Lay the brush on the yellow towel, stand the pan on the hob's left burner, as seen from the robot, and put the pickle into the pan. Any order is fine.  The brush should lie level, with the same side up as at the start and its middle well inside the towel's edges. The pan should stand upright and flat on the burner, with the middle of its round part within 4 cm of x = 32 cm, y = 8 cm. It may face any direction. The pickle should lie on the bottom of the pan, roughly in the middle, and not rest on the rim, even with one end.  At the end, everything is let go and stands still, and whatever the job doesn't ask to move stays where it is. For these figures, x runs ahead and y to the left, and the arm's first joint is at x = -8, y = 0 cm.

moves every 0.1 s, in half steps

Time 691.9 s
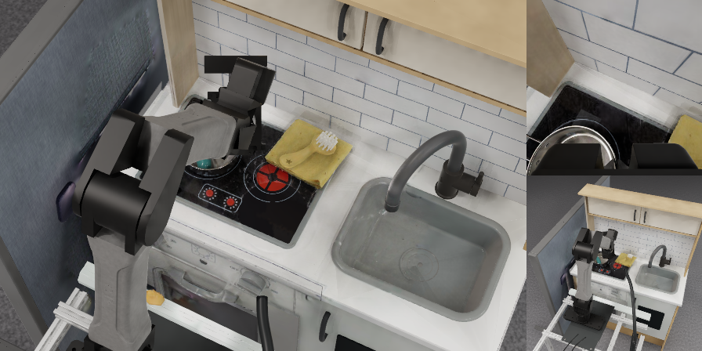C558 R492806461499576565600501500003

R500504496
R500504496
R500504496
R500504496
R500502496
R500502496
R500502496
R500502496
R500502496
R500502496
R498502496
R498502496
R498502496500500500517
R500502496500500500517
R500500498500500500515
R503492508
R503486514
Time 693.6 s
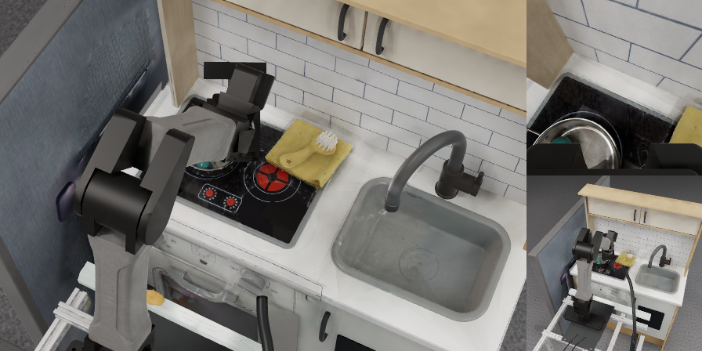C558 R492808458499578562600502500019

R505486514
R505486514
R505460508
R502434502
R491422473
R480412446506500497500
R489414435
R498430426
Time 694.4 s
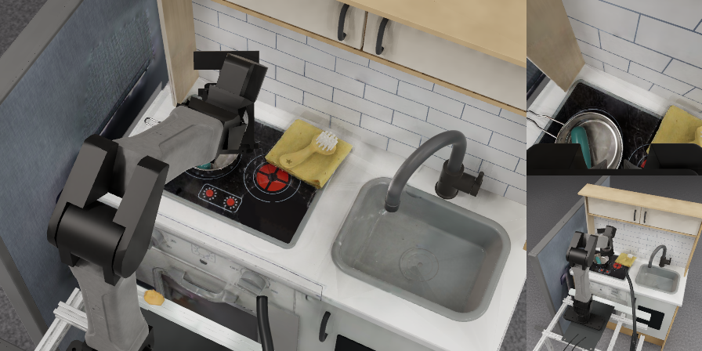C558 R491794454501575566600499499019

R508458441494500505500
R505474451493498507500
R495486470495496507500
R490484485498496504500
R494478497
